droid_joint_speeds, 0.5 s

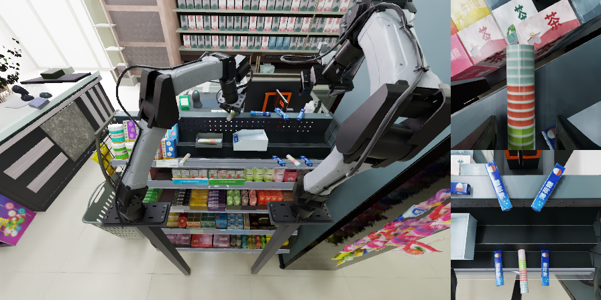R joints -13 77 99 -84 -6 -11, 275 -328 311, 48 -1 -88, -1 -100 0, 98. L joints -44 128 128 -67 -6 -13, 391 -65 165, 35 -19 -92, -49 -87 0, 42. Camera -246 -11 559, 71 -2 -71, -2 -100 1

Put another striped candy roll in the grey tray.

[0.00, 0.00, 0.00, 0.00, 0.00, 0.00, 0.00, 0.00, 0.01, 0.02, -0.01, 0.01, -0.01, 0.70]
